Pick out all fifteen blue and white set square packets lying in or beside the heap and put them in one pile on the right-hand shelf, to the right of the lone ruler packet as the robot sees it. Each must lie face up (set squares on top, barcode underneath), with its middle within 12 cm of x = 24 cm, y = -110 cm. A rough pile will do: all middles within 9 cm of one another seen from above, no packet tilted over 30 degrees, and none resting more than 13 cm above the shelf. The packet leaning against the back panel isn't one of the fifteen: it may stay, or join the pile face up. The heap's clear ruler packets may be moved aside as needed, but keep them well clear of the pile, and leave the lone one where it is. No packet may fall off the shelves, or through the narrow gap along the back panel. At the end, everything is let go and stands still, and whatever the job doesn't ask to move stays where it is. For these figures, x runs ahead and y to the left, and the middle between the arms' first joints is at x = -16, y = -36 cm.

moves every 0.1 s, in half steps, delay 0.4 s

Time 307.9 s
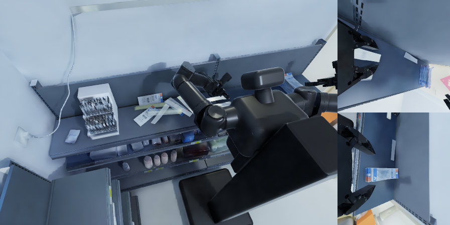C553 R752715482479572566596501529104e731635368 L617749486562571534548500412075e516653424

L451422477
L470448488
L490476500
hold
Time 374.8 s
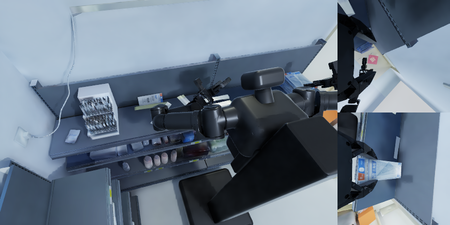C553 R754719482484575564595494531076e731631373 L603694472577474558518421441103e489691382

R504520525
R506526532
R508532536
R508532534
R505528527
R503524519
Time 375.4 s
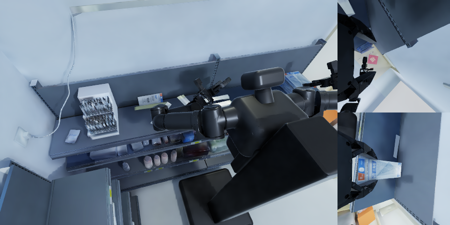C553 R755722487484575564595494531076e732633377 L603694472577474558518421441103e489691382

R502522511
R501524504
R500520500
R500516498
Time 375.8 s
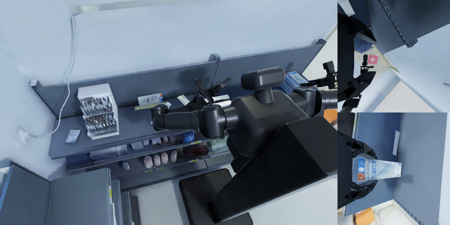C553 R756728493484575564595494531076e734638383 L603694472577474558518421441103e489691382

R500506500500500500529
R500500500500500500529
R500498500502500500524
R500496500500500500511
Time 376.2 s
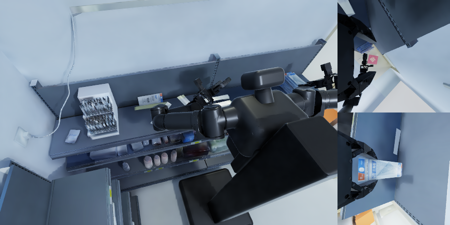C553 R756732493484575564595494531076e734640384 L603694472577474558518421441103e489691382

R500490498
R498480498
R497464495
R495450493
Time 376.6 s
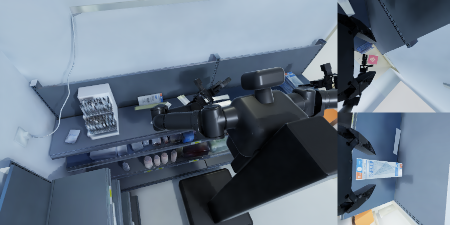C553 R756732493484575564595494531104e734639384 L603694472577474558518421441103e489691382

R491436472
R485430450
R484426434
R482428432
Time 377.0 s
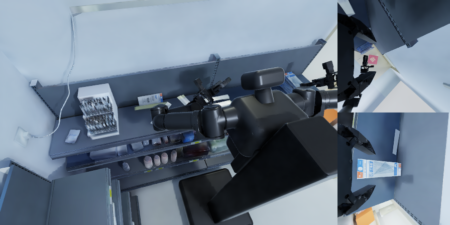C553 R757725493484575564595494531104e733636381 L603694472577474558518421441103e489691382

R487458457
R495486485
R492502499
R494500499
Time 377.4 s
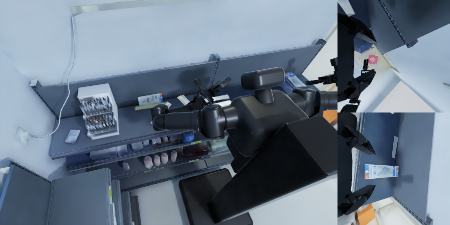C553 R754711481484575564595494531104e730629371 L603694472577474558518421441103e489691382

R496500499
R496502499
hold
hold
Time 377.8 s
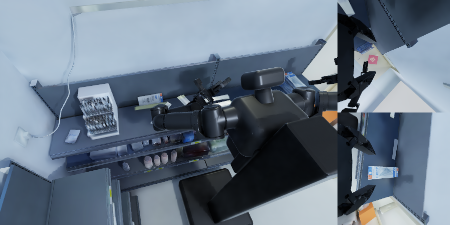C553 R754709480484575564595494531104e728626367 L603694472577474558518421441103e489691382

hold
hold
hold
hold
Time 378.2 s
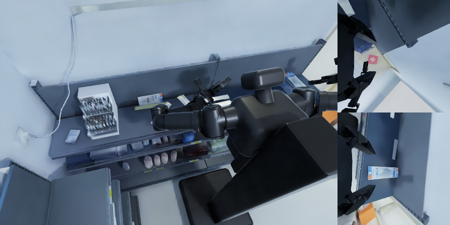C553 R753709480484575564595494531104e728626367 L603694472577474558518421441103e489691382

hold
hold
hold
hold
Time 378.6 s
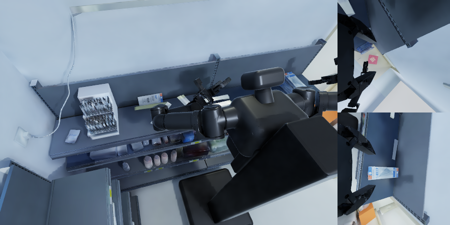C553 R753709479484575564595494531104e728626367 L603694472577474558518421441103e489691382

hold
hold
hold
hold
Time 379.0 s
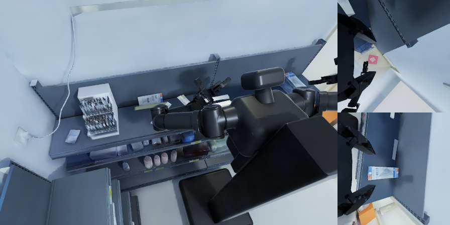C553 R753709479484575564595494531104e728626367 L603694472577474558518421441103e489691382

done
